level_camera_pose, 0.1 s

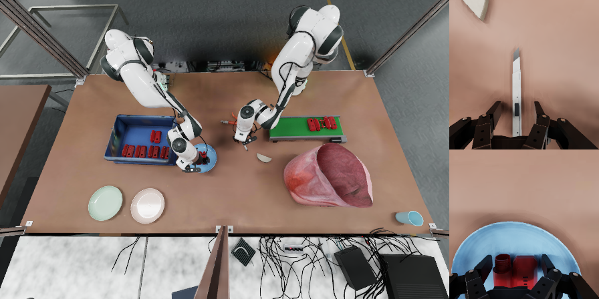R -173 1040 281, 10 99 1, -99 10 -5, 80. L 101 1042 450, 0 100 0, -91 0 -42, 54. Camera 1056, -1 94 34, 100 2 0
R457760320510599501401510495080 L525761363500600500409500458054

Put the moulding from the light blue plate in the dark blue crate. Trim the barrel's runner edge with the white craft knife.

R457760320510599501401510496080
